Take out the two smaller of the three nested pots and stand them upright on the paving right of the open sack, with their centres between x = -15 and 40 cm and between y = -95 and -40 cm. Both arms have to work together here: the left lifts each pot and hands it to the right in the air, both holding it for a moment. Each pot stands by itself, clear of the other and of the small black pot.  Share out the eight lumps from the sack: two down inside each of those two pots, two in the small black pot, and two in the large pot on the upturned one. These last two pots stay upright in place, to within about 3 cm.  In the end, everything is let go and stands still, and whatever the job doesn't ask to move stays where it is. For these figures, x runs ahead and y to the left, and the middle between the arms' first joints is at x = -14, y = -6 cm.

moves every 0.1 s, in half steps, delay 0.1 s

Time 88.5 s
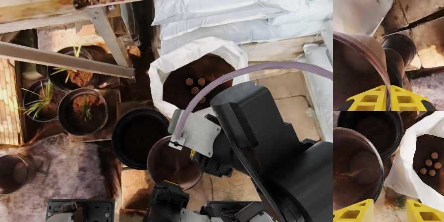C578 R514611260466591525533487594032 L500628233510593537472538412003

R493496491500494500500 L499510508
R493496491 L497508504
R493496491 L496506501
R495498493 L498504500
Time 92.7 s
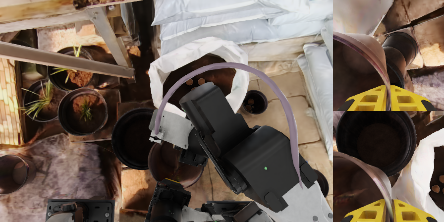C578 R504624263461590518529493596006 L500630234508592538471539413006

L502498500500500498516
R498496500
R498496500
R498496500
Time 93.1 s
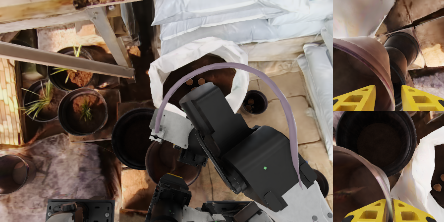C578 R505624262462591518531494595005 L501630235508592539472540413025

R498496500 L505486493497500496500
R498496500 L511474489499500494500
R498496500 L510452485499498490500
R500496500 L507440479499496490500
R510496511 L478454503497484496500
R519496522504498499495 L451476529498474502500
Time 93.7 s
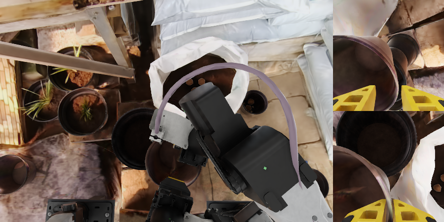C578 R505624262462591518530494595005 L501623233511591539473541413025

R547496534502508500495 L424492569499458504500
R573498545500518502495 L406492597500444502500
R598498523495544509495 L383492610500434500500
R611500497492564515495 L369498610502430500500
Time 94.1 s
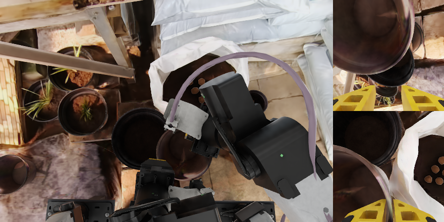C578 R516625269465591523540492591005 L488621248497592540498540408025

R622502474490584519495 L358500600502426500500
R627504469489600522495 L352500586502426500500
R633514470485612522495 L341500565502426498500
R637520472485616522495 L335502548502426500500
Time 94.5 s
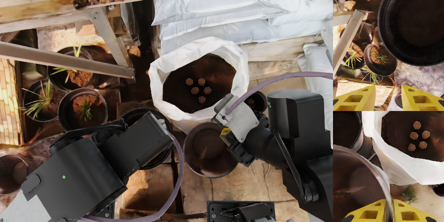C578 R538623265472588539579498562005 L464621266481592535537540416025

R647534468483618520495 L330506525500424500500
R653546466480616519495 L330512508498424502500
R647566464477606521495 L329516488496422503500
R637580466477596523495 L331520474494422503500
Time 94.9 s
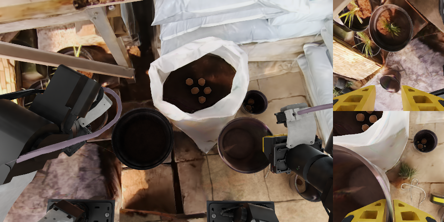C578 R564628260492589545600507502005 L435622270467592523570540441025

R620594476481580523495 L352520465496432501500
R609604488485566524495 L374518464498442500500
R598614497489554524495 L416512473500460500500
R593620502491546523495 L445508479502474500500
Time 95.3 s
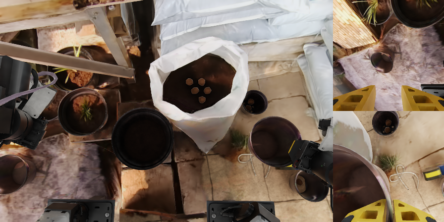C578 R583641257503592540593513465005 L413625267461592509586539467025

R592622508495542521495 L474506487502486500500
R592622510497540521495 L489506489502494500500
R584628507497538521495 L497504492
R575634504495536521495 L497504490
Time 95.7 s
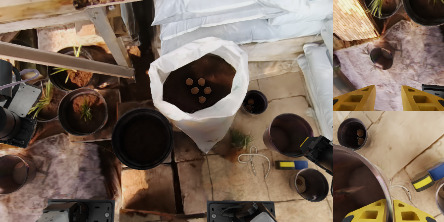C578 R602660260507592538582516446005 L409625266461592507588540474025

R542648494494528519495 L496502488
R514660486492520519495 L496502488
R498644484494514515495 L498502488
R499624490499510508495 L499500492
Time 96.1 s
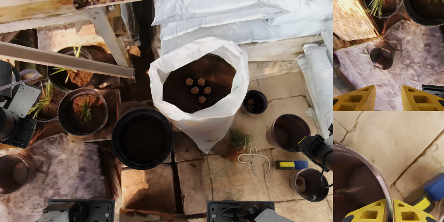C578 R612683263508593537575519437005 L408626266460592507588540475025

R508582497502508502495 L499500496
R508558497504508499495
R503546494502508502495
R497544490499508506495
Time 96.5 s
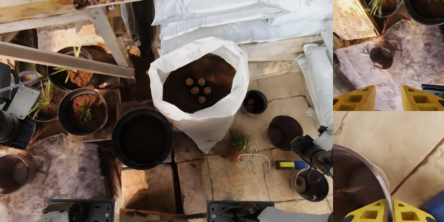C578 R616694265514590541576517437005 L408626265460592507588540475025

R490546485497508508495
R490542485497508508496
R492532487499506506496
R494524489499506506496
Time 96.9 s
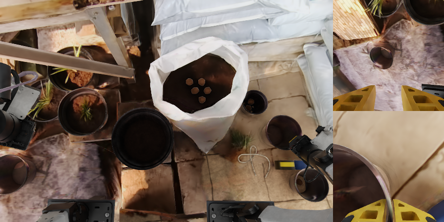C578 R616698265514590541575517437005 L408626265460592507588540475025

R494518487499506506496
R492518487499506506496
R492518487499506506496
R490518485497506508496
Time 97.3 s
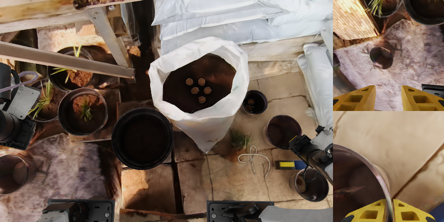C578 R617698266515590542575517437005 L408626265460592507588540475025

R490520483497506508496
R490518485497506508496
R490516487497506508521
R493508493499504504521
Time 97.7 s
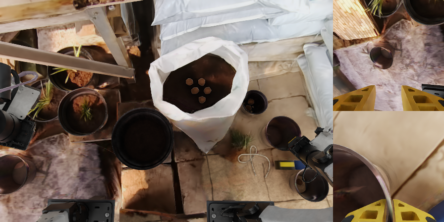C578 R616700264513590541574518435010 L408626265460592507588540475025

R497504496500502502515
R498504498
hold
hold
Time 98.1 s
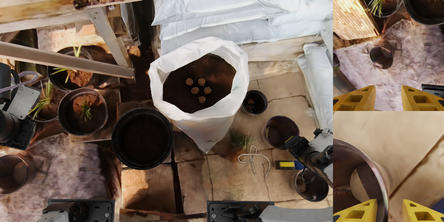C578 R615701264513591540573519434024 L408626265460592507588540475025

R504486499502500498500
R506476497503500496500
R509448491505500491500
R512422486506498487500
R504426485505498491500
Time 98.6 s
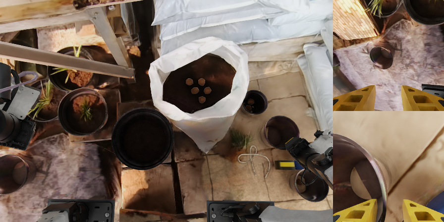C578 R615697261513591540571519433024 L408626265460592507588540475025

R489446481500494500500
R484472486498494502500
R498480498501494496500
R505480505503494494500
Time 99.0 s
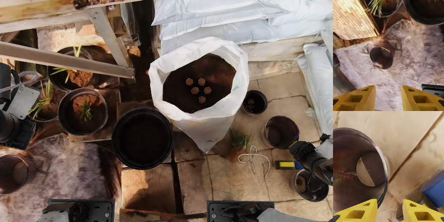C578 R613692258511591539571520432024 L408626265460592507588540475025

R504482503503494494500
R505482505503494494500
R504484503503494494500
R504486503501496494500
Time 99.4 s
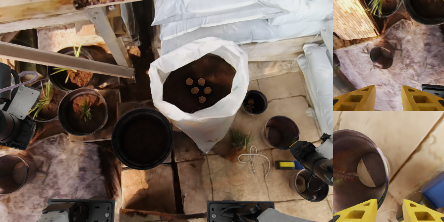C578 R613691259512591540571520433024 L408626265460592507588540475025

R502492502
hold
hold
hold
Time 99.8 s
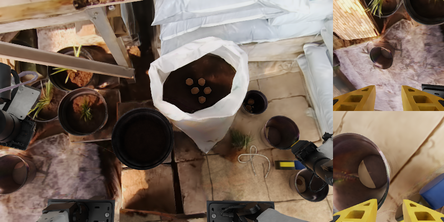C578 R614690259513590541573519434024 L408626265460592507588540475025

R506484503502500498518
R511468509503500494518
R513426522506494485508
R513390537509490479500
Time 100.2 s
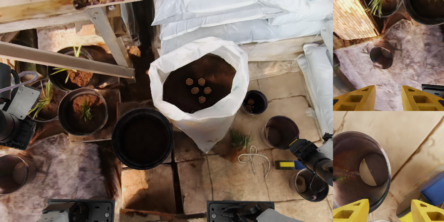C578 R613688258512591540573519434041 L408626265460592507588540475025

R485360554509478475500
R454346565505468475500
R417354561495460480500
R404362555491460481500
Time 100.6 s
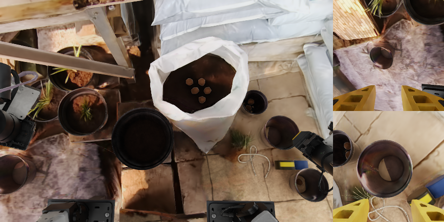C578 R604667264512589543583515446041 L408626265460592507588540475025

R400370550487460480500
R399372548487462480500
R393380548485464480500
R387388549483466482500
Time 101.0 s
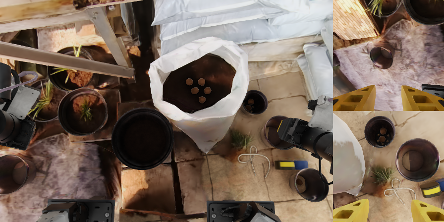C578 R580644272504594535597504477041 L408626265460592507588540475025

R378414554479468481500
R375442561477468481500
R374474567475470477500
R376490573477472477500
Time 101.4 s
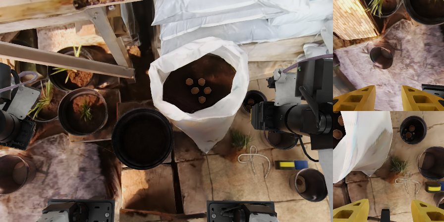C578 R555632279503598521600496506041 L408626265460592507588540475025

R374502585483472476500
R371506596487470478500
R386516586491472479500
R403526571491474481500
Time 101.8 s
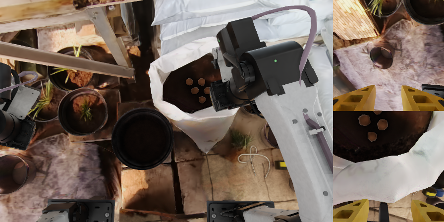C578 R534633289509599512596489527041 L408626265460592507588540475025

R444554536485484482500
R472578518481488480500
R503610496479494481500
R519636479480496483500
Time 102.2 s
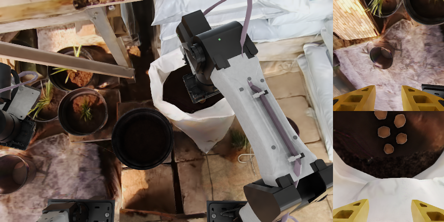C578 R525643294515599503591485539041 L408626265460592507588540475025

R515632494488498487500
R508608513501498494500
R505584524506500497500
R512580515
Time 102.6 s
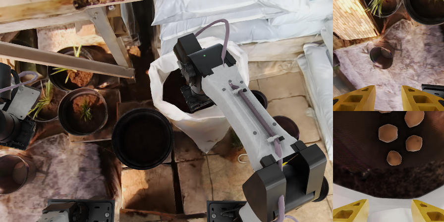C578 R525659294516599502590484540041 L408626265460592507588540475025

R514570512499500494500
R514568512499500494500
R515562508497500492500
R517560506495500493500
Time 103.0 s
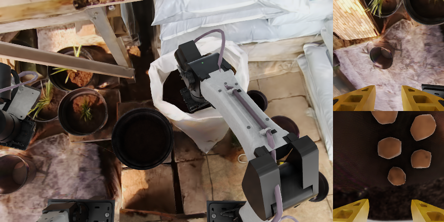C578 R525668296515599505590484540041 L408626265461592507588540475025

R519558506497502492500
R517556506497502492500
R513542506499502494500
R509534509
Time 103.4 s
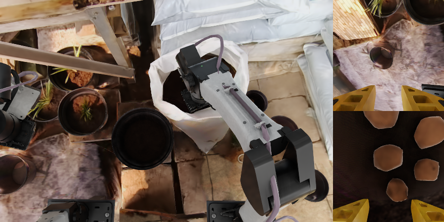C578 R526673297515599506590484540041 L408626265461592507588540475025

R509526507499502494495
R509524507499502494495
R511524505497502494500
R510524503497502494500
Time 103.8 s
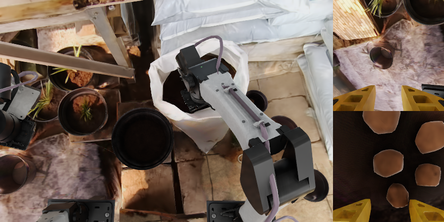C578 R526674297515599507590484540038 L408626265461592507588540475025

R510524503497502494500
R510524503497502494500
R510520501497502494495
R508512501497500496495
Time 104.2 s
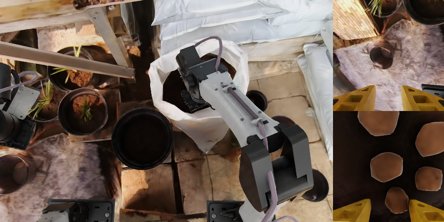C578 R526676298516599506590483540036 L408626265461592507588540475025

R502504502
hold
hold
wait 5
R498498502502500500478
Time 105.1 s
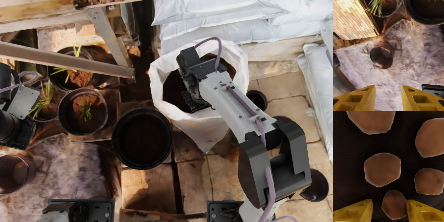C578 R527677298517598505590482540033 L408626265461592507588540475026

R498496502502500500478
R493484505502500502490
R489470510504500501500
R478432519511500505500
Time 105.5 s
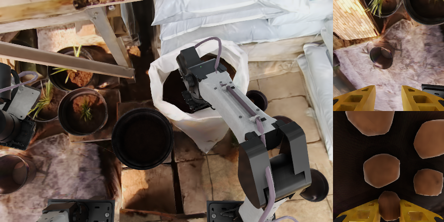C578 R527677298517598505590482540016 L408626265461592507588540475026

R467396529517502508500
R469354526522510511506
R475320522524520513500
R512306500524546515500
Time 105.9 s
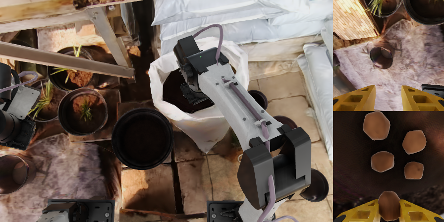C578 R525661300517598506591482538016 L408626265461592507588540475026

R546306484524568517500
R581330443523586519500
R607348421525596523500
R617390408521592521500
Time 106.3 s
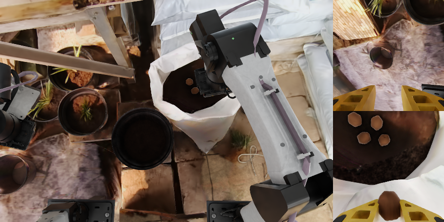C578 R536635294515599508599485503016 L408626265461592507588540475026

R620432403517586520500
R618492400498572514500
R617530396481560513500
R612552386478550513500
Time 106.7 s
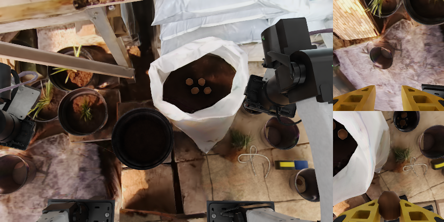C578 R556628281512599507593491465016 L408626265461592507588540475026

R607556379480542513500
R601554380492536513500
R601552394501530510500
R600554400505528509500
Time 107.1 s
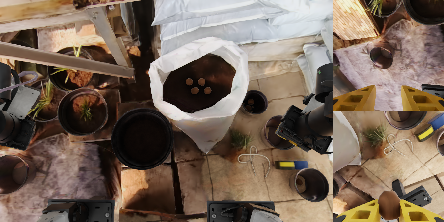C578 R580641259506599491577490437016 L408626265461592507588540475026

R599556406505524509500
R597558409506524511500
R597560412506522511500
R598562416508522511500
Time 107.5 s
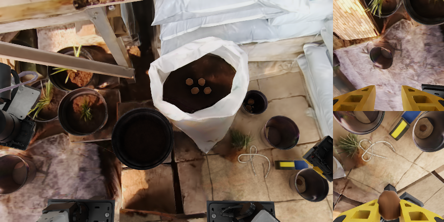C578 R598650245502600492563493423016 L408626265461592507588540475026

R598570418506522511500
R577588425504518516500
R558602434504516518500
R522624455503510520500
